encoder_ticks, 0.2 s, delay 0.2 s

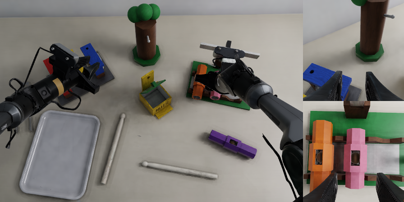R joints 22 106 -66 -21 37 46, 400 -212 96, 40 -9 -91, -21 -98 0, 45. L joints -2 100 -46 62 -35 -39, 433 177 164, 74 -51 -44, -59 -81 -5, 27. Camera -2 1 856, 41 0 -91, 0 -100 0
2295,3255,1301,1810,2464,2575,45,2027,3182,1522,2750,1653,1608,27

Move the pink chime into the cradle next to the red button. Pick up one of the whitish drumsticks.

2295,3257,1311,1807,2454,2575,46,2027,3182,1522,2750,1653,1608,28
